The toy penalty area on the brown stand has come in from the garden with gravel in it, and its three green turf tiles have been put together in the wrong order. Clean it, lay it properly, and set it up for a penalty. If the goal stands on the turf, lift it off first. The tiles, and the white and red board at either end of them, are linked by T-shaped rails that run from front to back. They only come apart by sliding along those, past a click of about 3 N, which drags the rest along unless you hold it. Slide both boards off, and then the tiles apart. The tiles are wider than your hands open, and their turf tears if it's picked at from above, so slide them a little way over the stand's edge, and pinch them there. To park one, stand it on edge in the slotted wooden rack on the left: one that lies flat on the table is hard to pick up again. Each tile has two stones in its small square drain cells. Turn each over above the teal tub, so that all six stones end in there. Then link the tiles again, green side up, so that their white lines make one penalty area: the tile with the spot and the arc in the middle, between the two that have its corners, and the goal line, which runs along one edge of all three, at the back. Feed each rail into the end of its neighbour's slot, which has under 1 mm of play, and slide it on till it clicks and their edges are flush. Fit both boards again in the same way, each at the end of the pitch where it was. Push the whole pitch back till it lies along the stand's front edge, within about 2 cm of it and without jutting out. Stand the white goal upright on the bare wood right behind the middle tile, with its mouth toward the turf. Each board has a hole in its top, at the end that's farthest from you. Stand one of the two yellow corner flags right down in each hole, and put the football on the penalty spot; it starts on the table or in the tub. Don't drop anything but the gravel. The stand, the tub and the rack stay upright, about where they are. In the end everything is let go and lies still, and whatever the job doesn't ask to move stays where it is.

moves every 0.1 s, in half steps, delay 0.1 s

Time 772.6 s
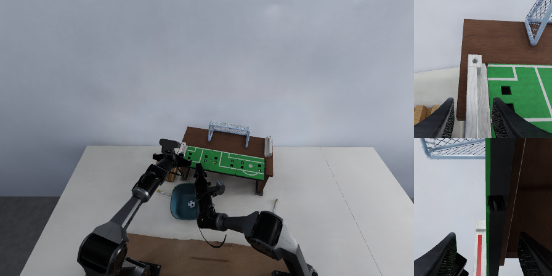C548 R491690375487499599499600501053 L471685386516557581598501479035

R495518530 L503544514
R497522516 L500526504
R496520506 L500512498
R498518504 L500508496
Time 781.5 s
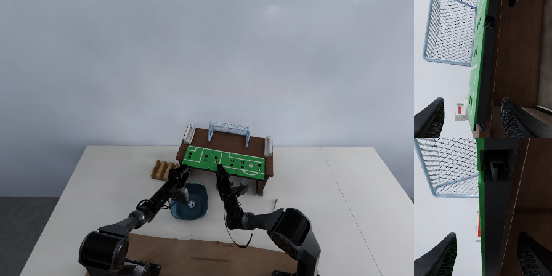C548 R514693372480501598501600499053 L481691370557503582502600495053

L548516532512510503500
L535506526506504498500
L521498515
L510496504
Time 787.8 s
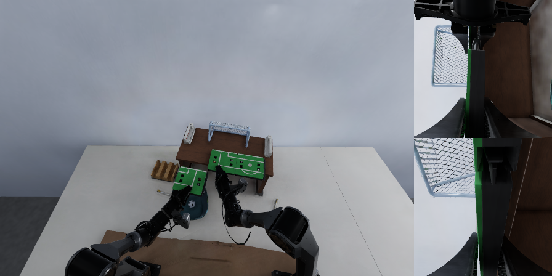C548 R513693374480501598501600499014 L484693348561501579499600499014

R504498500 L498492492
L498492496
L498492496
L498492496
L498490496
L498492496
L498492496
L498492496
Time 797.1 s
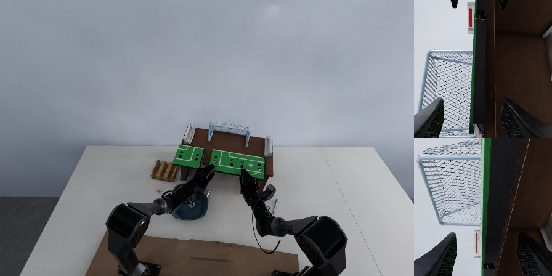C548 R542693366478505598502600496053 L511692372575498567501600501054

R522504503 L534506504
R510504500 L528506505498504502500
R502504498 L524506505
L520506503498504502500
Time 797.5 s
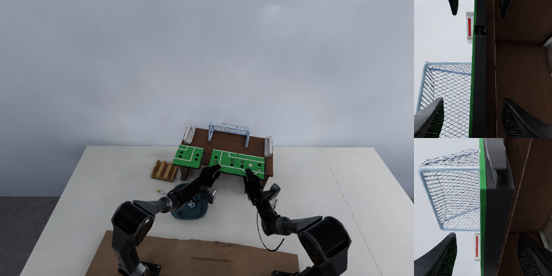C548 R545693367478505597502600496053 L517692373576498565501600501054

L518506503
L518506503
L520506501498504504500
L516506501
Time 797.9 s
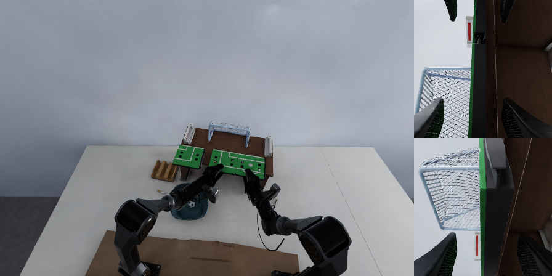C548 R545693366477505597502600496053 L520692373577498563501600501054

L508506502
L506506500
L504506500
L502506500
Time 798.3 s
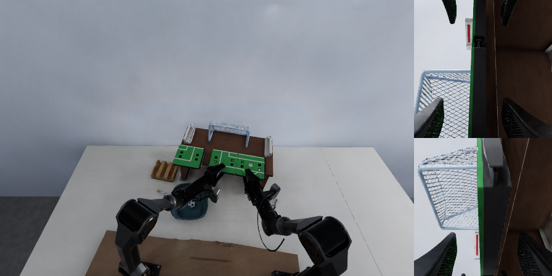C548 R545693366477505597501600495053 L521692374578499563501600501054

L502506498
L502506498
L502506498
L502506498
L502506498
L502504498
L502502498
hold
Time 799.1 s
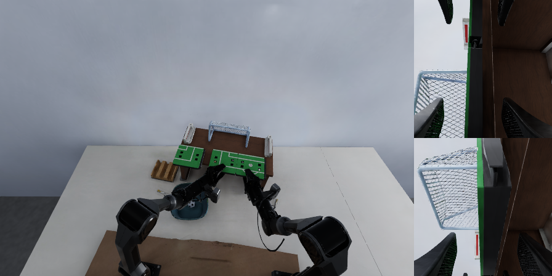C548 R545693366477505597501600495053 L521693374578500563500600500054

hold
hold
hold
R498500508 L504498504
R497500514 L510496508
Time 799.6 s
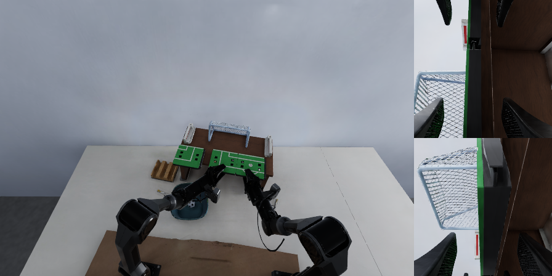C548 R545693367477505597501600495053 L521693374578500563500600501054

R495500514 L510498508
R494500510 L506504506
R496502506 L500508504
R496502504 L498508502
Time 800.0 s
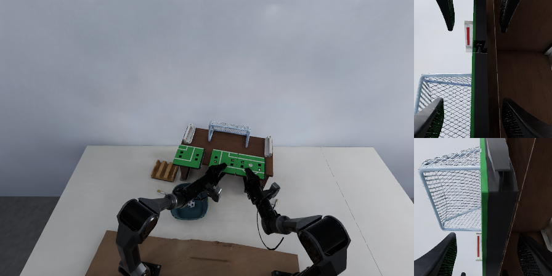C548 R545693367477504597501600496053 L523692374578500562500600501054

R496502504498500498460 L498506502498498500460
R496504504498500498460 L498506502498498498460
R496502504498500498461 L498506502498498500461
R496502504500500498480 L498506502498498500480
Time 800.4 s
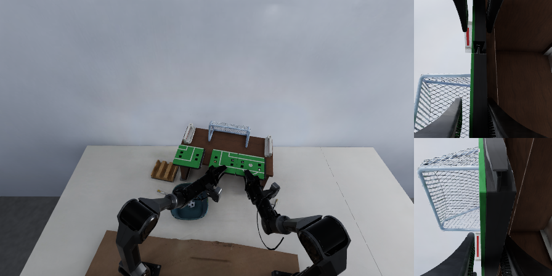C548 R545693368477504597501600496014 L523693374578500562499600501014

R496502504498500500487 L498502502500498498487
R496502504498500500487 L498502502500498498487
R496502504498500500487 L498502502500498500487
R496502504 L498502502
R496502504 L498502502
R496502504 L496502490
R498500502 L493502476
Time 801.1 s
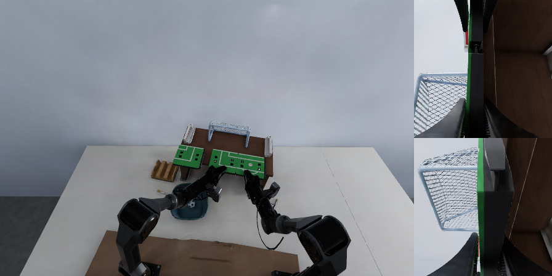C548 R544693368477504597501600496014 L523693374578500563500600500014

L488502455
L487502435
R506502502 L490502416
R512504503 L492502406504506502490
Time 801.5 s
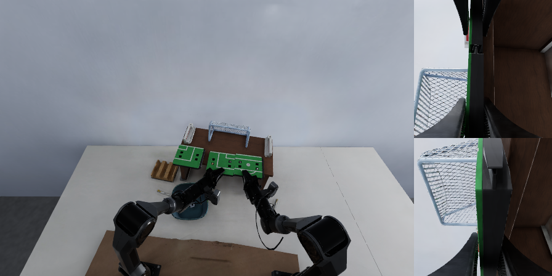C548 R542692367474504597502600496014 L520692368576500565501600499014

R512504503 L492502406504506502490
R512504503 L492502410504506502490
R510504504 L495502434504504502490
R508504502 L493500442
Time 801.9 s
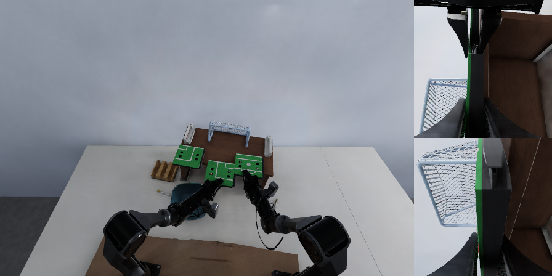C548 R543692368475504597502600496014 L518692355577500564501600499014

R508504502 L494500448
R508504502 L492500448
R508504502 L494500462
R508504502 L494500468
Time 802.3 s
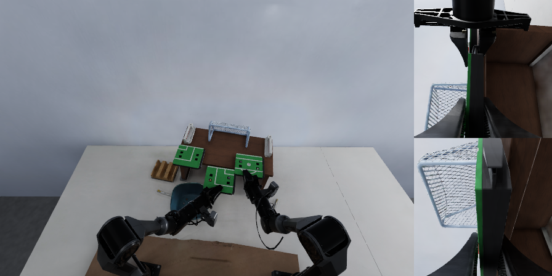C548 R543692368475504597502600496014 L517692348578500563500600500014

R508504500 L493498474
R506504500 L491496474
R506504500 L491496478
R506504500 L489494480
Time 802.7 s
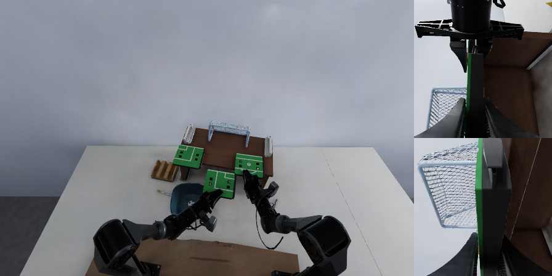C548 R543692368476504597501600496014 L517693344578501562499600499014

R506504500 L489492482
R506504500 L489488484
R504504500 L492488490
R504504500 L494490496
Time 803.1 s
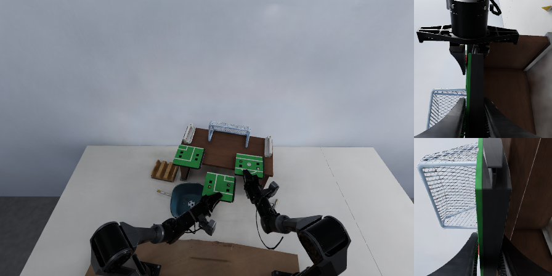C548 R543692368476504597501600496014 L516693341578501562499600499014

R504504500 L494490500
R502504500 L494492500
R502504498 L494492500
R502502498 L494492500
R502504500 L494490500
R502504500 L494490500
R502504498 L494490500
R502504498 L494490500
L494490500
L494490500
R502504498 L494490500
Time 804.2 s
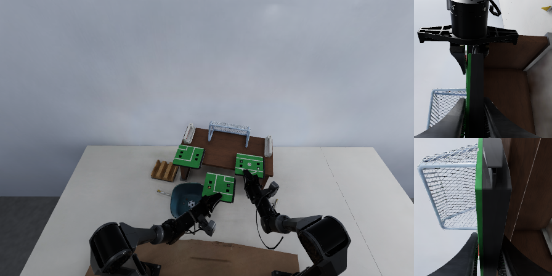C548 R544692368476504597501600496014 L516693341578501562499600499014

L496492500
L496494500
L498494500
L498494500
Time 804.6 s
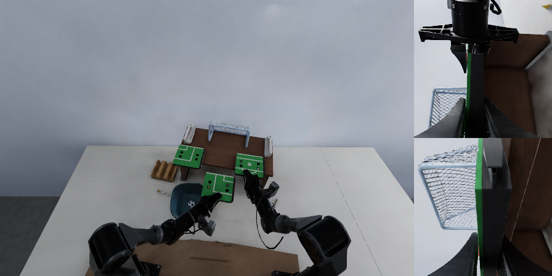C548 R544692368477504597501600496014 L515692341578501563499600500014

L500492500
L500494500
L500494500
L500494500
L500492500
L500494500
L500494500
L500494500
L500494500
L500496500
R472502505 L446512501467488486490
R444502509 L394528501435476471490
R421500514 L360540509412462456490
R403500517 L353546519406454450490
R395500515500496500490 L359536527413446442490
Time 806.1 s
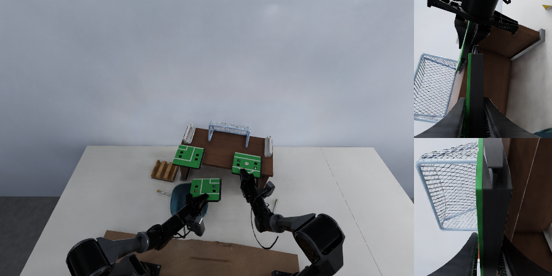C548 R537692370480504598501600496014 L496696341567512573522591465014

R393500513 L365528532419442436490
R392500511500498500490 L395520525424446424490
R392500511 L419516520426450411490
R392500509 L456510510427458395490
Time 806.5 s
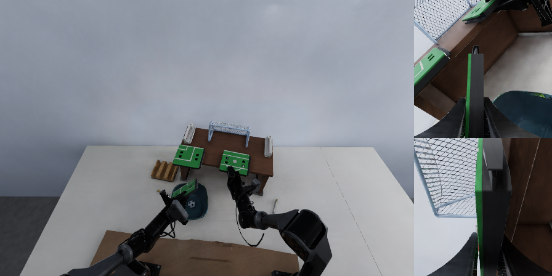C548 R523692373482504598501600496014 L478699344549523584567552447014

R392500509 L480506507428462383490
R420502504 L494504506430464377490
R446502499 L498500508430464373490
R466502496498494500540 L500500508430464373490
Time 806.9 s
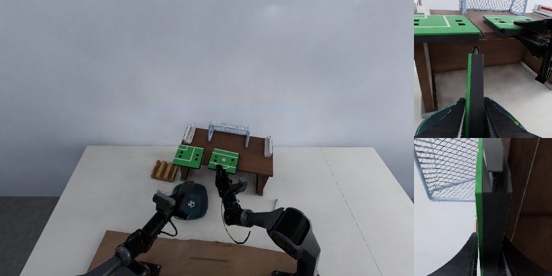C548 R513692375483504598502600497014 L477700344545526585589479459014

R470502493498494500540 L502500508430464371490
R474496495500494502532 L504500510432466371490
R478478499506496506512 L506498510432466371490
R488472463508498506500 L506494510456476412490
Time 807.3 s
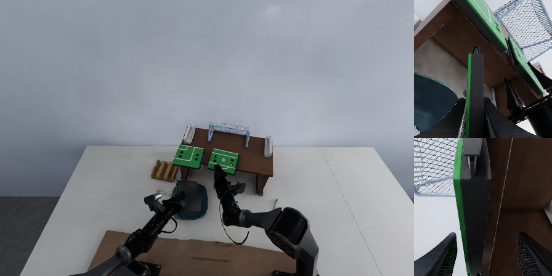C548 R512696374481509598504600492053 L478699345546527585553415498014

R498472424508498506500 L504494508478488453490
R528462411506492508500 L502492504517508527490
R556448421505488512500 L500492500544522580490
R589442440501486516500 L498492496564532617490
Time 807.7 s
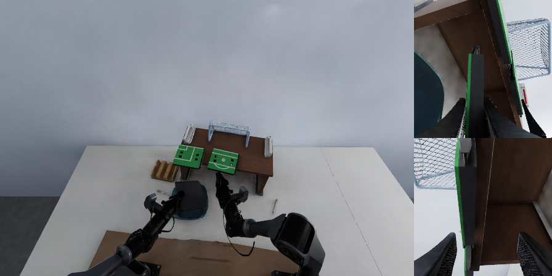C548 R518697361479512597505599489053 L478699345546527585551414499014

R606444451497482518500 L496494494570536631490
R616448460497486516500 L496498492573536635490
R618452464499492514500 L494502490573536637490
R621450468505502512500 L492504490571536637490
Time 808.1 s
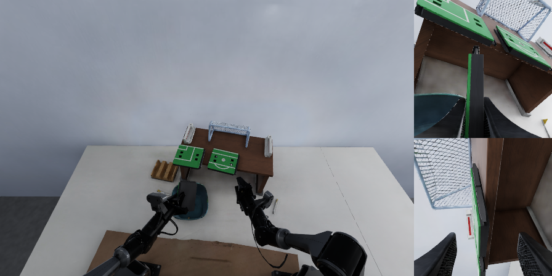C548 R543691353476517596498598482053 L477699343546525585589487456014

R623450472506508508500 L492506490571536637490
R625450472508516502500 L494506490571536637490
R627450472508520496500 L496506490571536637490
R629458466507528488500 L528492493570538619490
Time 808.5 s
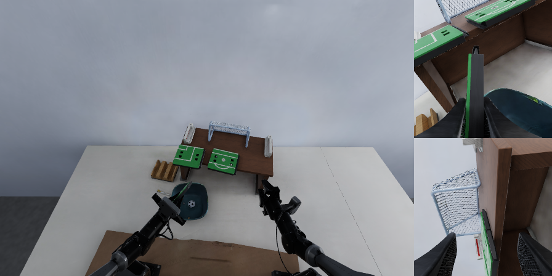C548 R565687348487517598495598482053 L475699342546525585563558449014

R630466460505534484500 L558478495567544601490
R581472472505522486500 L610456491563550571490
R531476488506508492500 L650434489562554549490
R498474500508496496500 L671430480558550533490
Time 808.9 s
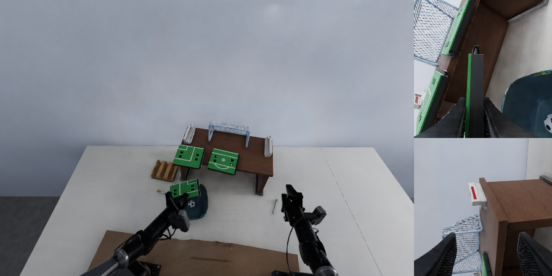C548 R582686343504519598499598481053 L489694341560520577513593466014

R490472504510494498500 L675432478553544523490
R488472507510494500500 L675442476545532514490
R488470507510494500500 L677450478538526506490
R488470507510496500500 L679466479528516497490
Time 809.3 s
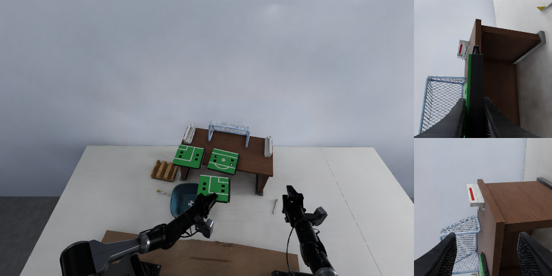C548 R582686343504519598499598481053 L518686337576510565496599490014

R488470507510496500500 L679480479520510491490
R488470507510496498500 L652492505514506491490
R490470508510496500500 L622500534510504494490
R488470509510494500500 L576502584508502496490
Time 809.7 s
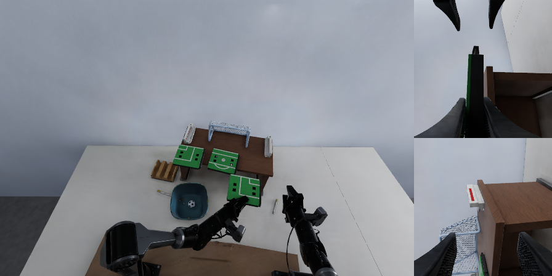C548 R583686343504520598500598480053 L545685336580503560498600498014

R488470509512494499500 L548502620506500496490
R488470509512494499500 L529504639
R488468509512494499500 L523508641
R488468509510494500500 L519520603
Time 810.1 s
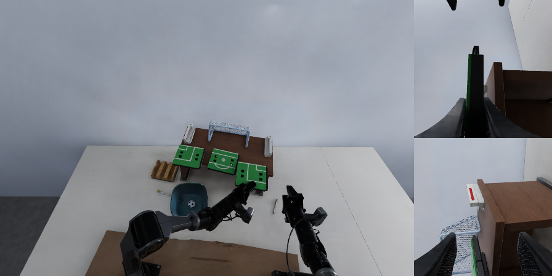C548 R582686343504519598499598481053 L552686357579499562500600501014

R488468509510494500500 L513528567
R488468509510494500500 L510534540
R490468508510496500500 L509534526
R490468508512496497500 L507526518
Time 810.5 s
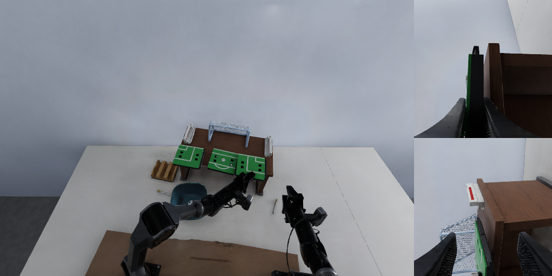C548 R582687343503520598499598480053 L554690365580499560500600502014

R490468508512496497500 L501520514
R490468508512496499500 L499518512
R488468509512494499500 L497518512494500500490
R486468509510494500500 L497518512494500500490
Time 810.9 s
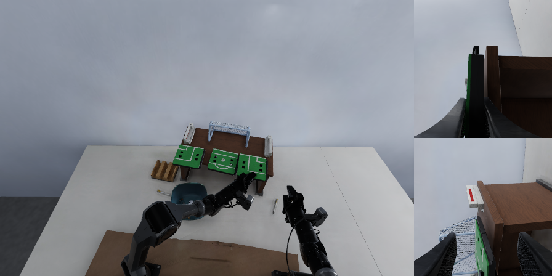C548 R583687343504520598500598480053 L554691365580498560500600503014

R486468509512494501500 L497518512494498500490
R486468509512494499500 L497516512494498500490
R486466509512494499500 L497516512494498500490
R486468509512494499500 L497516512494498500490
R486468509512494499500 L497516512494498500490
R488468509512494499500 L497516512494498500490
R488466509512494499500 L494514510494498500490
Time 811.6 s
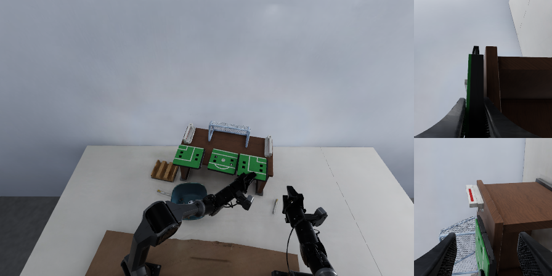C548 R583687343504520598499598480053 L555691366580498559500600503014

R486466509512494499500 L494514508494498502490
R486468509512494499500 L496502504
R486468509512494499500
R488468509512494499500
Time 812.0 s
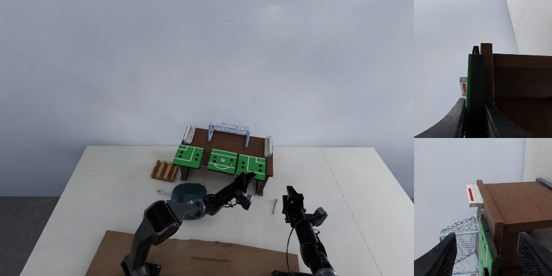C548 R583687343504520598499598480053 L554693367580499560501600501014

R488466509512494499500
R486466511512494499500
R486468511512494499500
R488466509512494497500
R488466509512494497500
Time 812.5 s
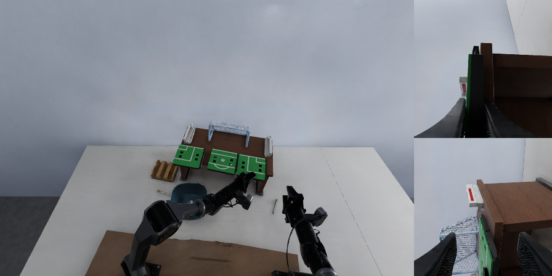C548 R583687343504520598500598480053 L554693367580499560500600500014

R486468509510494500500
R488468511512494499500
R488468509512494499500
R488466509512494499500
